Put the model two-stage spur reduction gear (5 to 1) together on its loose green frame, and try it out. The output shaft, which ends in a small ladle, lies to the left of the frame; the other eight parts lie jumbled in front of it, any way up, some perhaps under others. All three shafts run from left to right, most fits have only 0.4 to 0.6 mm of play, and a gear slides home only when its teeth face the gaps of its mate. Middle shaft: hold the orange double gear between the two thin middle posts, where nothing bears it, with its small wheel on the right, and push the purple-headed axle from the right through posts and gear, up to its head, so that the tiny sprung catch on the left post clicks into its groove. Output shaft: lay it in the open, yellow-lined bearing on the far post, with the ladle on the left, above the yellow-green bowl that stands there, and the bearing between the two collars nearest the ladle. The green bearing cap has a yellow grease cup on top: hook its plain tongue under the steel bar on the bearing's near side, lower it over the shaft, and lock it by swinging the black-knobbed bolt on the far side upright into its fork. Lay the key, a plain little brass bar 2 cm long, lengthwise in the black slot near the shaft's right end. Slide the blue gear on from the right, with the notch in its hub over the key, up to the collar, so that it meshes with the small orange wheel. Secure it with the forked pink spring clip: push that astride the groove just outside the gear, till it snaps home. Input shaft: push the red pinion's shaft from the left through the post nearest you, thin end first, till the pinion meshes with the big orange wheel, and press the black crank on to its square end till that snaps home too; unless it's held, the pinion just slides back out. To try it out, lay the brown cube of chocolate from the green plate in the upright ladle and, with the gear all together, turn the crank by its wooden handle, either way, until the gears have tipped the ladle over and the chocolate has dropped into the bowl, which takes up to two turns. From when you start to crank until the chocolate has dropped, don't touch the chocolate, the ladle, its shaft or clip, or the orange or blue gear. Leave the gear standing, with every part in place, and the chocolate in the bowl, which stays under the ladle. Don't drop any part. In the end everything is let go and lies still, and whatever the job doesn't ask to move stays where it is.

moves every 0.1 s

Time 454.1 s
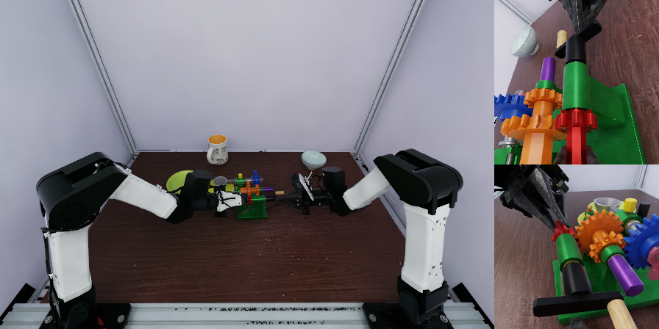C539 R528645378403522509509500600000 L498644376581541541507564423013

R490495499502499501500 L503498499500501499490
R489495498501498501500 L504496498501502499490
R487494495501497502500 L506494497502502498490
R485493494502496502500 L508492496502503498490
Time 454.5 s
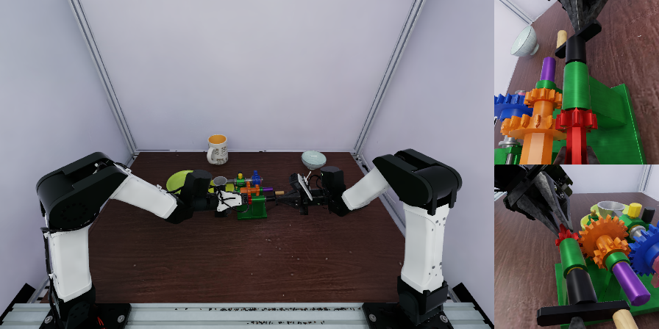C539 R527644377403522508508499600000 L498644376581541541507564423013

R484493492502495502500 L510490495502504497490
R481492489502494503500 L511488494503505496490
R479491487502493503500 L513486493503505495490
R476489484503491504500 L515484492504506495490
R474489482503490504500 L516482491504507494490
R472488481503489504500 L517481491504507494490
R471488480503489504500 L517481491504507494490
R471487480503489504500 L518481490504507494490
R473488481503490504500 L516482491504507494490
R474489483503490504500 L515483492504506495490
R478491486503492503500 L513486494503505496490
R483492489502494503500 L510489496503504497490
R488494493502496502500 L507492497502503498490
R494496497502498501500 L505495499502501499490
R498497500501499501500 L503497500501501500490
R502499502501501500500 L500499501501500500490
R505499504 L500500501
R508500506500503500500 L499501502500499501490
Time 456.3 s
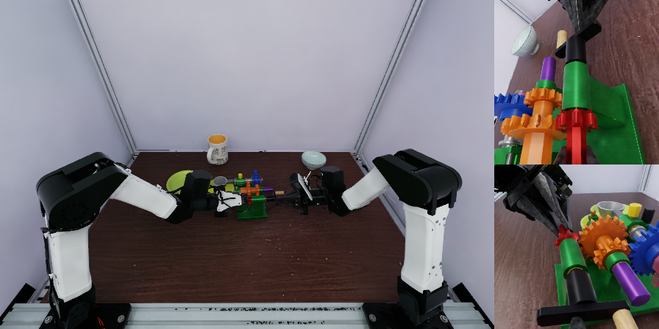C539 R527644377403522508508500600000 L498644376581541541507564423013

R507500505
R506500505
R503500502
hold
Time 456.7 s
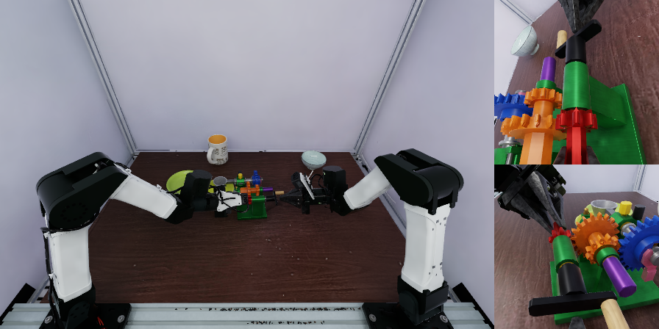C539 R528644379403521510510500599000 L498644376581541542507564423013

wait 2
R498500500
R497500500
R494500499
R492500499
R493500500
R492500500
R491499499 L501500499
R491499499500500500500 L502499498500501500490
R490497497501498501500 L504497497500502499490
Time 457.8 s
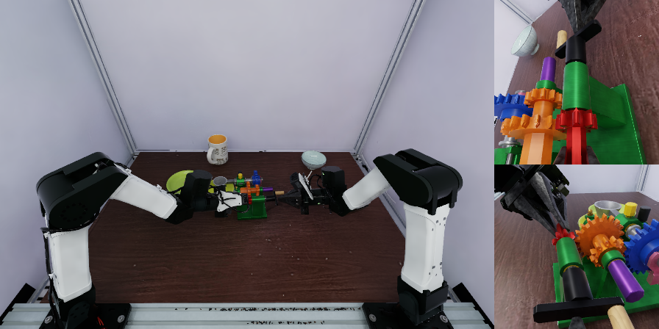C539 R527644378403521509509500600000 L498644376581541542508564423013

R488496495501497501500 L505495497501503498490
R486495493502496502500 L506494497501503498490
R484493491502495502500 L508491496502504497490
R482492489502494503500 L510489495502505496490
R479491487503492503500 L512487494502506496490
R476489484503491504500 L513485493503506495490
R473488481503489504500 L515483491503507494490
R471487479504488505500 L517481490504508494490
R469486477504487505500 L519479489504509493490
R468486476504487505500 L519478489504509493490
R468486476504487505500 L520478489504509492490
R469487478504488505500 L520478489504509493490
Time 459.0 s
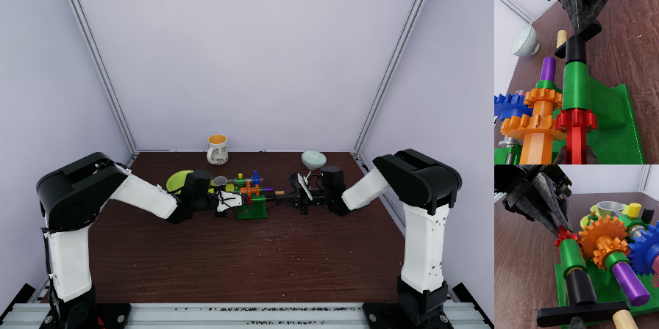C539 R526644377403521508508500600000 L498644376581541542508564423013

R471487480504489504500 L520478489504509493490
R476489483504490504500 L518480491504508493490
R480491487503492503500 L516482492503507494490
R486493491503494502500 L513485494503506495490
R492495495502497501500 L510488495502504496490
R496497498502498501500 L508491497501503497490
R501499502501500500500 L505494498501502498490
R504499504501501500500 L503497500500501499490
R507500506501502500500 L501499501500500500490
R506501505500502500500 L500500501
R506501505 L499500501
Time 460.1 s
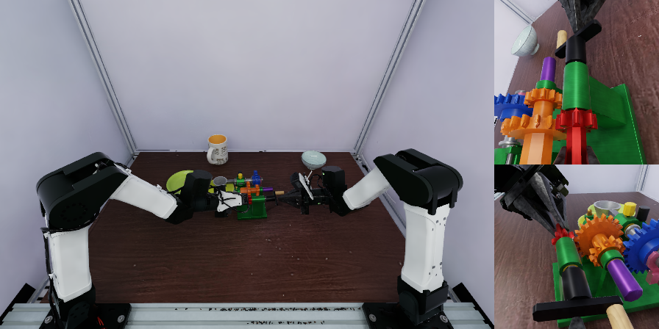C539 R528644378403521509510500600000 L498644376581541542508564423013

R503501503
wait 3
R498501500
R497501500500501499500
R494500500
R493500500
R493500501
R492500501500501500500 L501500499
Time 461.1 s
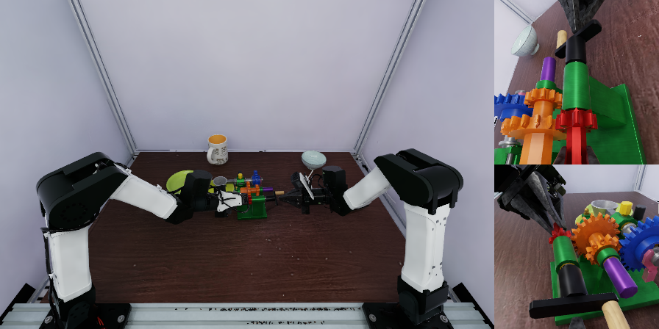C539 R528644379403522510510500599000 L498644376581541542508564423013

R491499499500500500500 L502499498
R492498498501499501500 L504498497500502499490
R490497496501498501500 L506494496501503498490
R487495494501496502500 L509490494502505497490
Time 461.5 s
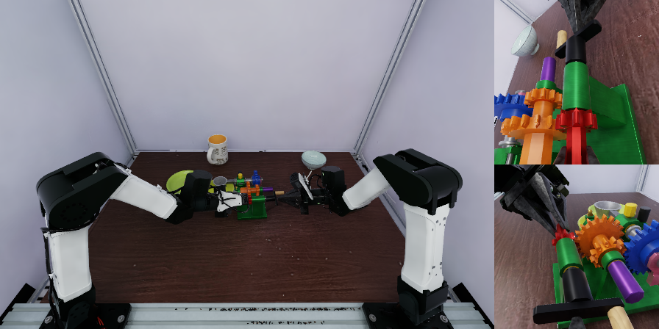C539 R527644378403521509509499600000 L498644376581541542508564423013

R484494491501495502500 L513486492503506495490
R483493489502494503500 L516481490504508494490
R480491486502492503500 L519477488504510492490
R477490483503490504500 L523472485505511491490
R473488480503489504500 L527468483506513489490
R470487476504487505500 L530464481507514488490
R468486475504486505500 L532462480508515487490
R466485472504485505500 L534459479508516487490
R466485472504485505500 L534459478508516487490
R465485472504485506500 L534459478508516487490
R466485473504485505500 L532461480508515487490
R466486474504486505500 L530463482508514488490
R470487477504487504500 L526469485506512490490
R473489481503489504500 L521474488505509492490
R478491486503492503500 L517480491504507494490
R483494491502494502500 L512486494503505496490
R488496495502497501500 L508490496502504497490
R493498500501499501500 L505494498501502498490
R496499502501500500500 L503496500501501499490
R500501505500502500500 L500499501500500500490
R503501505 L500500501
R506501506 L499500502
R507501505
R507501505500502500500
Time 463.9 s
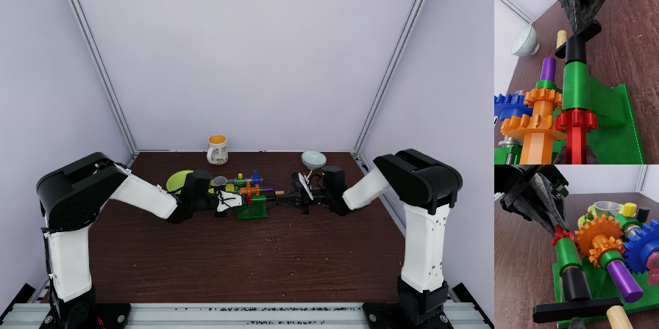C539 R528644378403521509510500600000 L498644376581541542507564423013

R504501503
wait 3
R499501500
R498502501
R496503501
R495505502
R496505503
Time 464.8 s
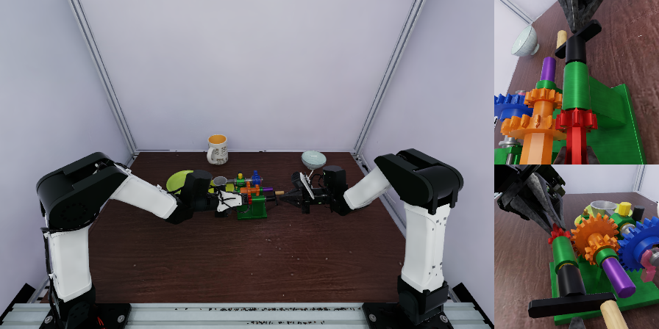C539 R528644379403521510510500599000 L498644376581541542507564423013

R496506504
R495504504
R494503504
R492502503 L501500499
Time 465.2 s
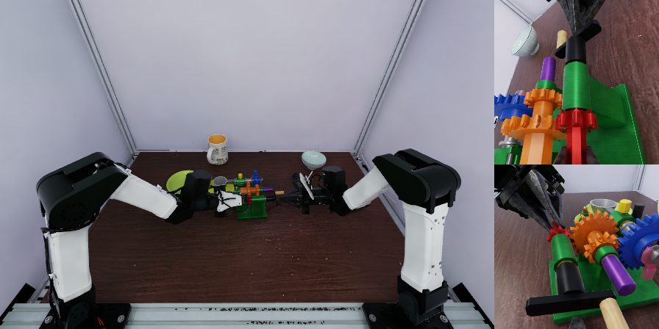C539 R528645379403521510510500599000 L498644376581541542507564424013

R491502502 L502500498
R490502500500500500500 L503499497500502499490
R491501499500499500500 L505497496
R489500497500498501500 L508492495501504497490
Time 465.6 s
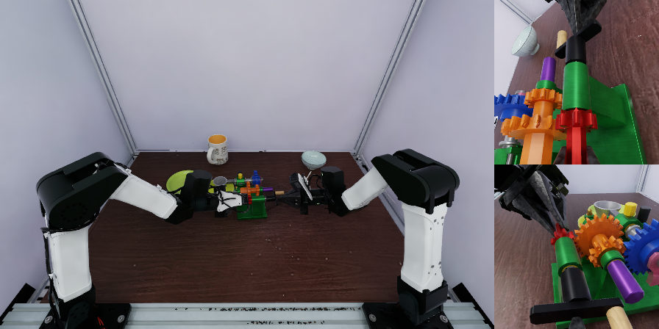C539 R527645378403521509509499600000 L498644376581541542507564424014

R488498495501497501500 L511488493502505496490
R485497492501495502500 L514483491503507494490
R482496489501493502500 L518479489504509493490
R479494486502492503500 L522474487505510491490
R475493483502490503500 L525470484506512490490
R473492482502489503500 L527468484506512489490
R471492481502489503500 L528466483507513489490
R471491482502489503500 L528466483507513489490
R471491483502489503500 L528466483507513489490
R472490483502489504500 L528466483506513489490
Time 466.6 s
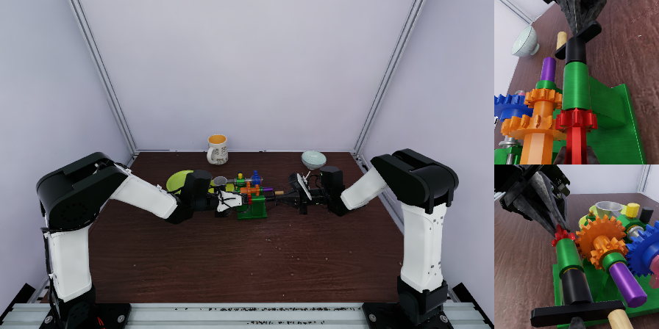C539 R526645378403521508508499600000 L498644376581541542507564424014

R472488482503489504500 L528466483506513489490
R474487481503489504500 L528466483506513489490
R476486480503489504500 L528466483507513489490
R476487479503489504500 L528466483507513489490
R476487477504489504500 L528466483507513489490
R476489476504489504500 L528466483506513488490
R476490476503489504500 L528466483506513488490
R477492477503490504500 L528466483506513489490
R477494477503490504500 L528466483507513489490
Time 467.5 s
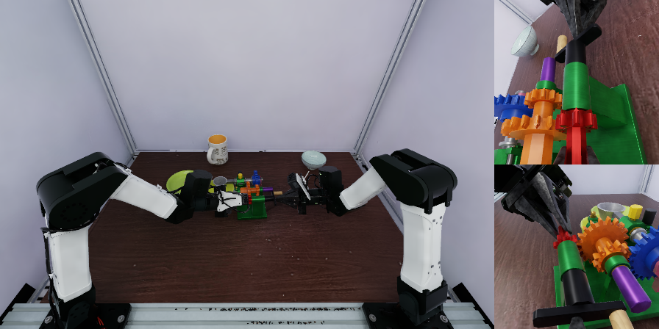C539 R525645378402521507507499600000 L498644376581541542507564424014

R477495479503490503500 L528466483507513489490
R477496481503490503500 L528466483507513489490
R477496483502490503500 L528466483506513489490
R477496484502491503500 L528466483506513488490
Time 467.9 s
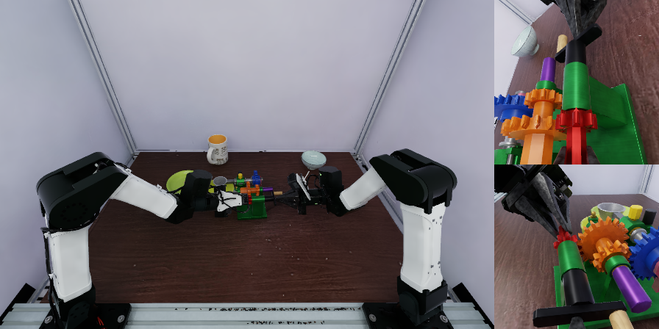C539 R525645378402521507507499600000 L498644376581541542507564424014

R477494485502491503500 L528466483506513489490
R477492485502491503500 L528466483506513489490
R478492485502491503500 L526469485506511490490
R479492485502492503500 L523472487505510491490
R483494489502494502500 L518478491504507493490
R487497492501496501500 L513484494502505495490
R492499497501498500500 L508489496501503496490
R497501501500501500500 L504494498501502498490
R500502504499502499500 L502497500500501499490
R504504506499503499500 L500499501499500500490
R507504506499503499500 L499500501
R510504507499503499500 L499500502
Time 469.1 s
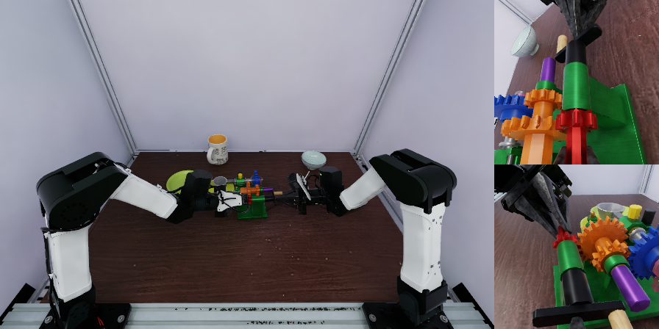C539 R526645378402521508508499600000 L498644376581541541507564424014

R510504505499503499500
R509503504499503499500
R506503502
R503503499
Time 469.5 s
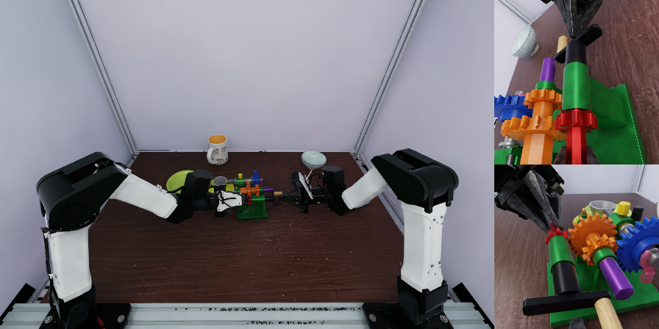C539 R528645380403521510510499599000 L498644376581541541507564423014

R502503499
R502503498
R502503498
R502503499
R502503499
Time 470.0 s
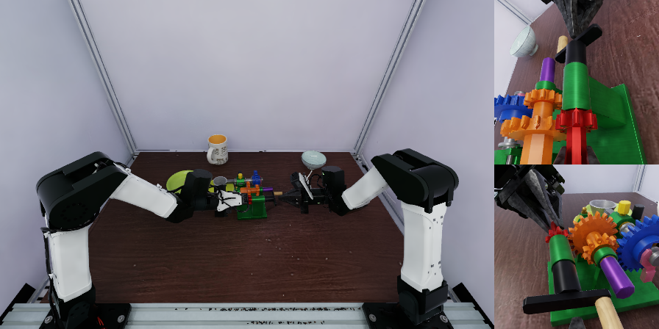C539 R528645380403521510510499599000 L498644376582541541506564423014

R502502499
hold
hold
hold
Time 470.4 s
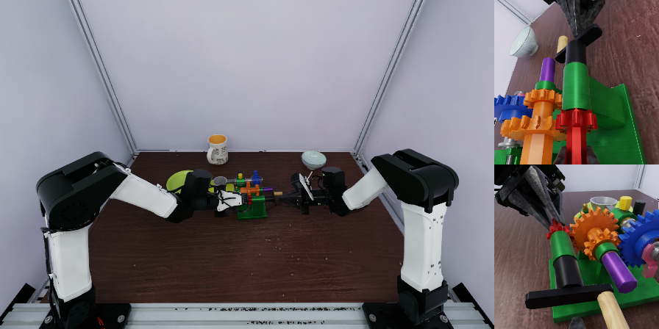C539 R528646379403522510510500599000 L498644376582541541506564423014

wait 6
R503499498500499500500 L500500500500499500514
R507500495500498500500 L500500500500499500509
R517502494498498498500 L499500500500499500508
R525504492496498497500 L495506500
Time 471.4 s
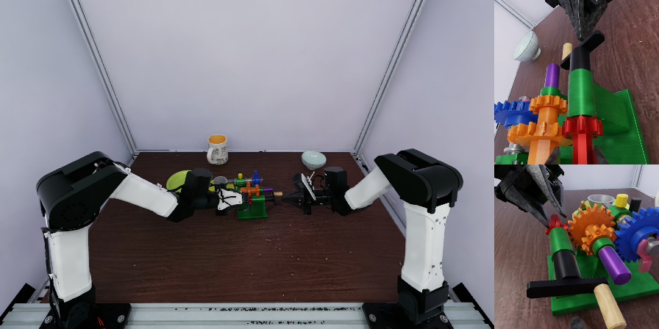C539 R532646380403523511512500599000 L499642377583539540507564424023

R529505494493499492532 L494506499
R530506496491500488532 L494505498
R526502500490500481525 L488503494
R522497507491500476500 L483501491498499502500
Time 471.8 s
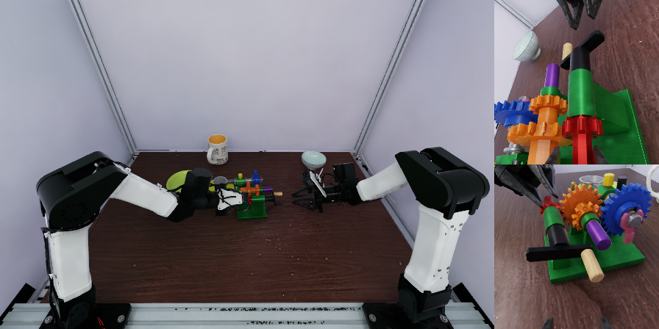C539 R541645381407535513515503599032 L499642376583539540507564424023

R516494509493498469500 L472497485498499503500
R513496505493495463500 L463493478497500503500
R505500499492491460500 L448501478489494506500
R497502493492488459500 L439518477479489511500
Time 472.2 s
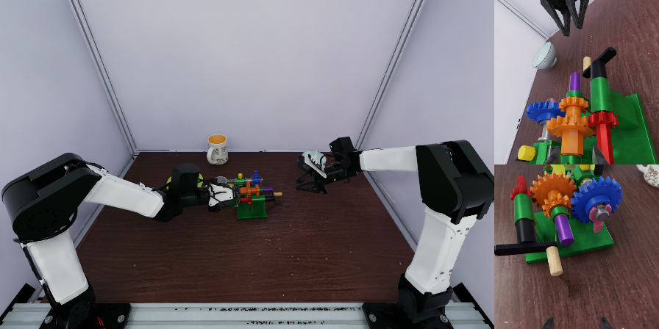C539 R544636390422561514513495599032 L492631374584532543512567427023

R486509486491485463500 L430534487461476514517
R483518481489485466500 L423545495447465515517
R484524481489487472500 L416545511439452513512
R484521484491489476500 L413540523437443511500
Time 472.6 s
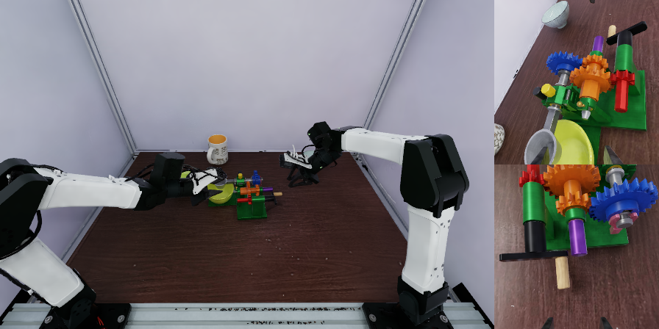C539 R537636389441581502498496600032 L476627380571547553535542416039

R486516488494491484500 L412540531439437508500
R487512492496493489500 L409547530440433507500
R492511494496496493500 L411564528443433508500
R496511496496498495500 L413577524444435508500
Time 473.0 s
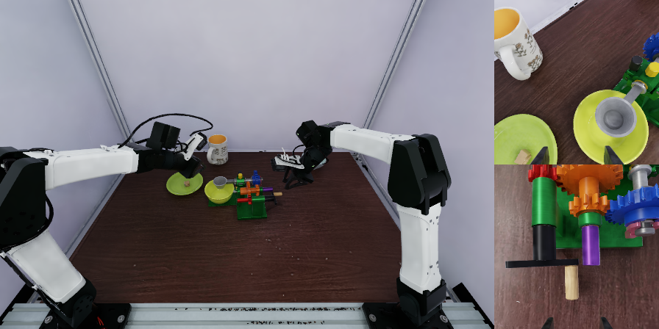C539 R534636387449586498492497600032 L458624401541566563580507440039

R496510497496498497500 L421580516451442509500
R496510496496498498500 L429573510458448509500
R495509497497498499500 L441563502466458510500
R494509497497498499500 L451556497471467510500
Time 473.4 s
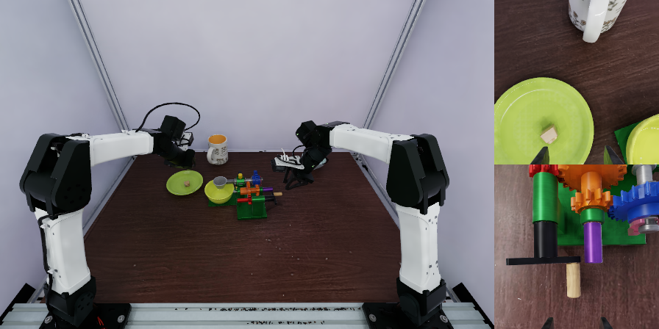C539 R534637387451587497491499600032 L444636415516582556598493481039

R494508498497499499500 L461548488475477510500
R495505498 L466543482478484509500
R498501499 L471538475480489510500
R500498500 L475534471482493510500
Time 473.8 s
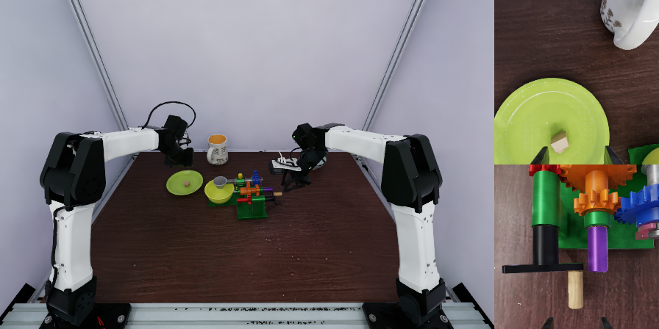C539 R532640387452587495490501599032 L440640420509585552600492495039

R501497500 L477532471483495510500
R500497501 L478531470483496510500
R500498501 L479531470484497510500
R500498501 L479531471484497510500
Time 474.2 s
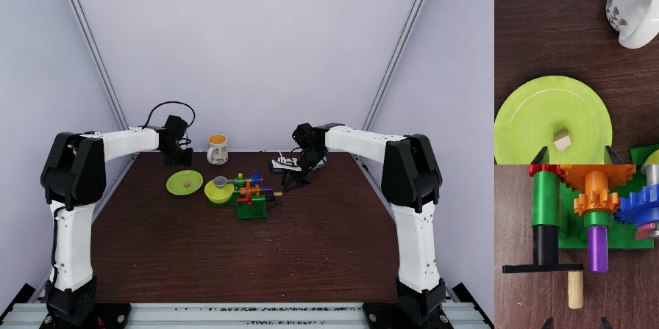C539 R532639387452587495490501599032 L439640419507586551600493498039

L480530472484498509500
L483528473485498508500
L486523476487499506500
L491516480490500504500
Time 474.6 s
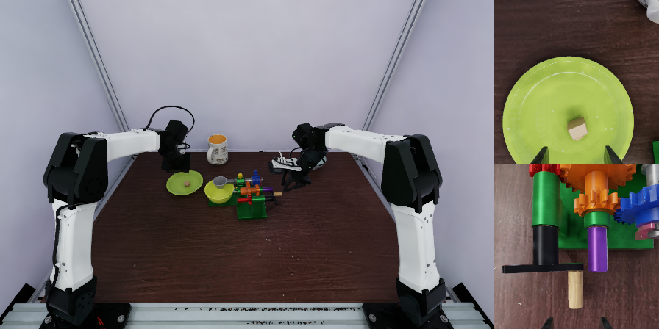C539 R532639387452587495490501599032 L435646415501590544600499500039

L495509485493500502500
L498504492496501501500
L500501496
hold
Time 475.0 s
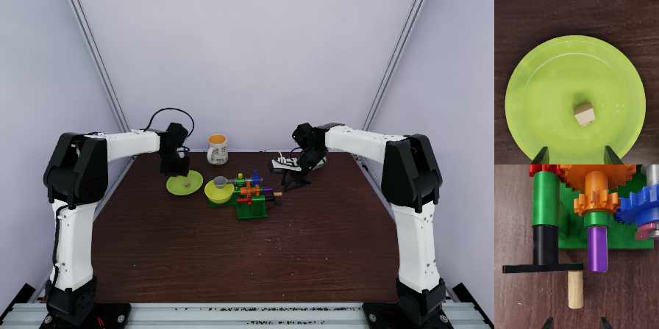C539 R532639387452587495490501599032 L434648412499592539600501500039

L501498501
L502498501
L502498501
L502498501
L502498501
L501498501
L501498501
L501498501
L501498502
L501498502
L501499501502492500500
L500501501503484501500
L505505498504478501500
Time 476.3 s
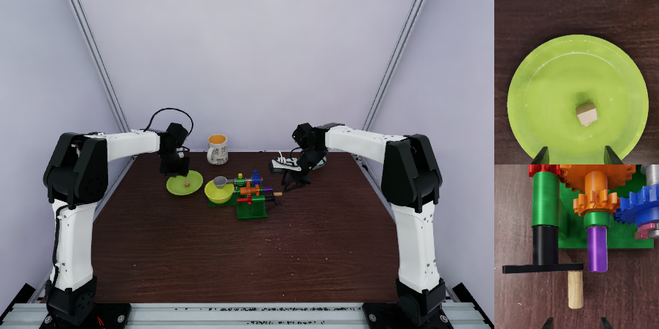C539 R532639387452587495490501600032 L433648412497592539600501506039

L510508496505474502500
L515511495504478502500
L515512496504483502500
L507515503503488502500
